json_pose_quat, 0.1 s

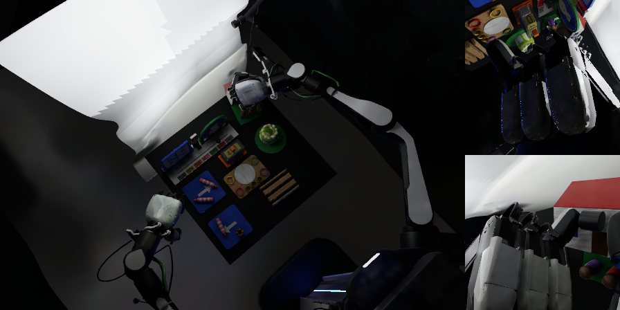R 663 -206 114, 33 -10 -94, -30 -95 0, 24, tips 41 96 67, 43 47 72, 23 74 5, 38 72 -9, 49 71 -26. L 438 269 169, -48 -39 -79, 62 -78 1, 42, tips 33 -106 75, 34 -37 78, 17 -76 7, 31 -76 -4, 42 -79 -24. Camera 215 248 1392, 21 -19 -96, -68 -74 0
{"right": {"position": [0.663, -0.206, 0.114], "rotation": [0.026, 0.973, -0.149, 0.172], "gripper": 0.024, "thumb": [0.041, 0.096, 0.067], "index": [0.043, 0.047, 0.072], "middle": [0.023, 0.074, 0.005], "ring": [0.038, 0.072, -0.009], "little": [0.049, 0.071, -0.026]}, "left": {"position": [0.438, 0.269, 0.169], "rotation": [0.111, 0.893, 0.312, -0.305], "gripper": 0.042, "thumb": [0.033, -0.106, 0.075], "index": [0.034, -0.037, 0.078], "middle": [0.017, -0.076, 0.007], "ring": [0.031, -0.076, -0.004], "little": [0.042, -0.079, -0.024]}}

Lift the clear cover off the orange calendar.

{"right": {"position": [0.652, -0.200, 0.136], "rotation": [0.025, 0.976, -0.150, 0.156], "gripper": 0.030}, "left": {"rotation": [0.110, 0.893, 0.312, -0.305], "gripper": 0.040}}
